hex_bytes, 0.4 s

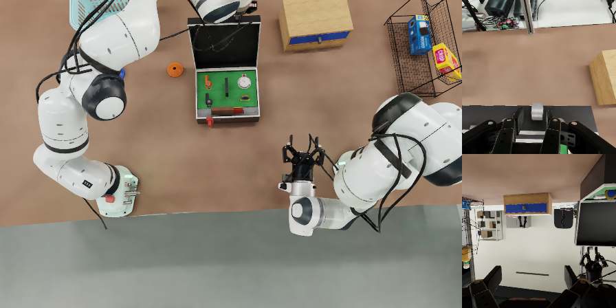R 262 991 266, 9 0 100, -100 0 9, 89. L 10 897 716, -4 91 41, 100 2 4, 38. Camera 1217, -1 98 20, 100 1 0

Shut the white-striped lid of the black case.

8008008008008008000127F77FE7F480A80B80AFF1
